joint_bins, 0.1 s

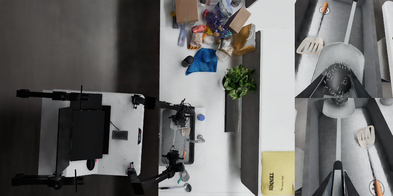R joints 23 95 74 -43 -38 -55, 320 -64 142, 5 69 -72, 100 -9 -1, 20. L joints -7 105 86 -66 43 72, 342 142 137, -6 -69 -72, -98 -11 18, 38. Camera 67 349 2000, 2 -1 -100, 100 6 1

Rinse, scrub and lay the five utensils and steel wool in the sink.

128 128 128 128 128 128 0 133 126 125 128 128 128 0
